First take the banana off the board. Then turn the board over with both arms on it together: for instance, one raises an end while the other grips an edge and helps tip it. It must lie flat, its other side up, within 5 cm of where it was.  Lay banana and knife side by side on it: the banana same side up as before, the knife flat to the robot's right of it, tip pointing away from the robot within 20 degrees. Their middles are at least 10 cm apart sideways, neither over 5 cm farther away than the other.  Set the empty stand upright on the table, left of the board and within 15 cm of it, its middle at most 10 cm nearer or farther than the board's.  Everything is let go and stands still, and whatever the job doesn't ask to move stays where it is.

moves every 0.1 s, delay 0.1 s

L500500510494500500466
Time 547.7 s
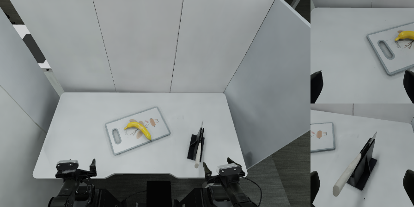C555 R568698314487548587598493518100 L421704317496556582600500505100

L500500520489500500466
L499502531485500500480
L499503538483500500500
L499509540483500499500
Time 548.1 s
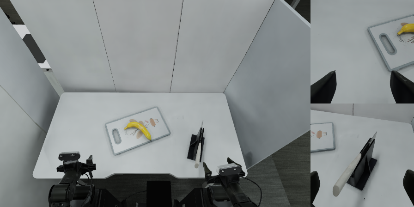C555 R568698314487548587598493518100 L421706323496568573600500506066

L500512540484500499500
L500516538485501499500
L502518536486501499500
L509517533487501497500
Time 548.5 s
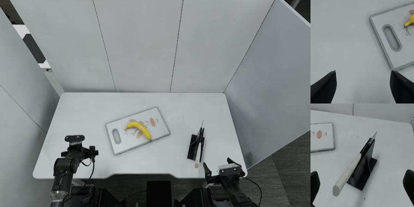C555 R568698314487548587598493518100 L420711335496582557600501506066

L516516530488500495500
L526511527488498494500
L532508524489497493500
L535506523490495494500
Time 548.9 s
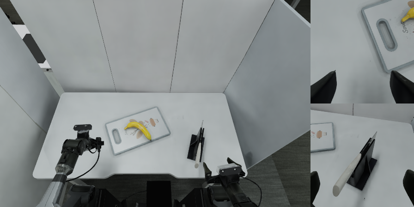C555 R568698314487548587598493518100 L426716345501590544600496506066

L535508520489494495500
L535508519489493496500
L535508519490492496500
L535508519491490497500
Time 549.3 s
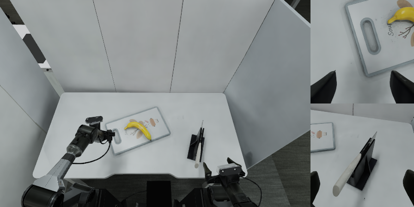C555 R568698314487548587598493518100 L438719352504594533599491512066

L535508519492489498500
L535509519493488498500
L534509519494487499500
L534509519495486499500
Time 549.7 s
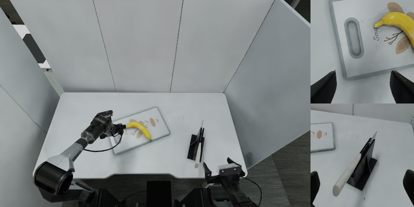C555 R568698314487548587598493518100 L450722360504596526596489525066

L533510519495485499500
L533511519496485499500
L533512519497484500500
L533513519497483500500
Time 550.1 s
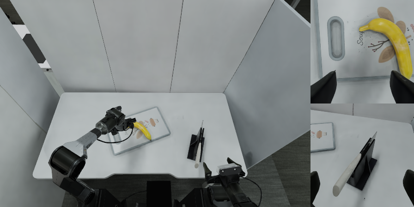C555 R568698314487548587598493518100 L461725367502597523591489540066

L532514519497483500500
L530516519498482500500
L528518518498482500500
L518513511499487501500
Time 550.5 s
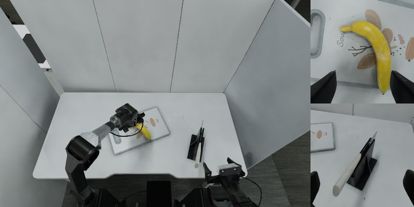C555 R568698314487548587598493518100 L472730375499598522581488557066

L514513509499488501500
L513513509499489501500
L513513509499489501500
L511512507499491501500
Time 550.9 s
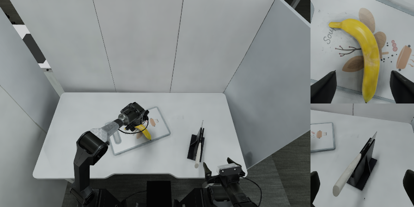C555 R568698314487548587598493518100 L477734379497598521572488568066

L509509505499493501500
L507508504499494501500
L506507503499495501500
L506507502499495501500
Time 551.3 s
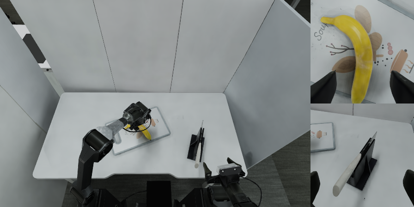C555 R568698314487548587598493518100 L480737382496598520566488574066

L505506501500495501500
L505506501500496502500
L504505501500497502500
L503504500
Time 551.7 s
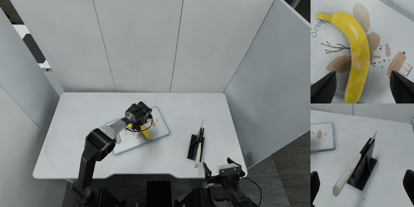C555 R568698314487548587598493518100 L482739383495598521562487577066

L501502499
L500502498
L500501498
L500501498
L500501498
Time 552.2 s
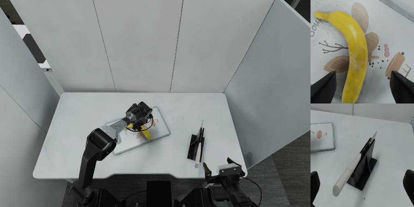C555 R568698314487548587598493518100 L483740384494598521562487578066

L500501498
hold
hold
hold
